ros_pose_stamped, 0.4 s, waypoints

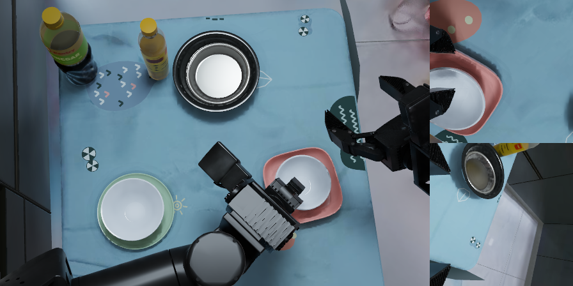R 483 -222 171, 75 40 -54, 47 -88 0, 72. L 341 -115 45, 24 -27 -93, 60 -72 35, 12. Camera 163 23 1158, 25 -2 -97, -9 -100 0
right_pose: {position: {x: 0.4831, y: -0.2220, z: 0.1713}, orientation: {x: -0.850, y: -0.212, z: -0.468, w: 0.116}}
right_gripper: {position: 0.0723}
left_pose: {position: {x: 0.3407, y: -0.1145, z: 0.0454}, orientation: {x: 0.925, y: 0.336, z: 0.067, w: 0.168}}
left_gripper: {position: 0.0120}

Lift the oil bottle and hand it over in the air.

right_pose: {position: {x: 0.4831, y: -0.2220, z: 0.1713}, orientation: {x: -0.850, y: -0.212, z: -0.469, w: 0.116}}
right_gripper: {position: 0.0729}
left_pose: {position: {x: 0.3343, y: -0.1049, z: 0.0731}, orientation: {x: 0.925, y: 0.335, z: 0.068, w: 0.166}}
left_gripper: {position: 0.0130}
